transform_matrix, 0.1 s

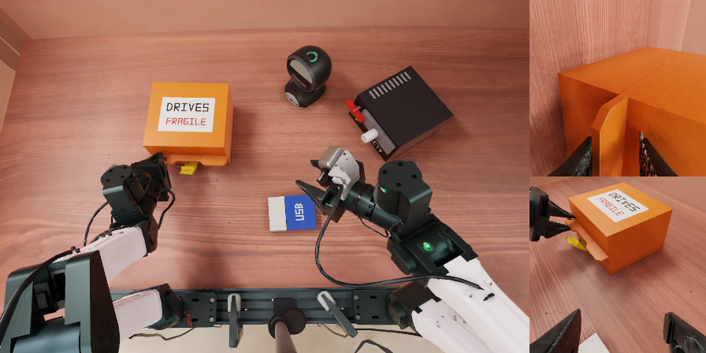R 249 -49 209, 55 74 -39, 80 -60 -1, 50. L 337 289 70, 85 -2 -53, 53 0 85, 29. Camera 58 28 787, 31 1 -95, -1 -100 -2
right matrix: 0.243 0.798 0.552 0.249 0.305 -0.603 0.737 -0.049 0.921 -0.010 -0.390 0.209; gripper: 0.050
left matrix: 0.019 0.527 0.850 0.337 1.000 -0.005 -0.019 0.289 -0.006 0.850 -0.527 0.070; gripper: 0.029

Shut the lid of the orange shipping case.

right matrix: 0.244 0.797 0.553 0.249 0.306 -0.604 0.735 -0.049 0.920 -0.010 -0.392 0.208
left matrix: 0.046 0.527 0.848 0.336 0.999 -0.013 -0.047 0.286 -0.014 0.850 -0.527 0.057; gripper: 0.028
